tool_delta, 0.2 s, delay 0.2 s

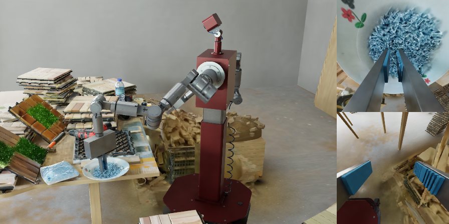R 13 922 2547, -68 70 24, 35 2 94, 74. L -298 821 1498, 5 100 3, 67 -5 74, 11. Base. Camera 868, 0 34 94, 100 0 0

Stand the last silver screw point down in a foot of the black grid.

R500500500 L500498504500500500499 B500500500
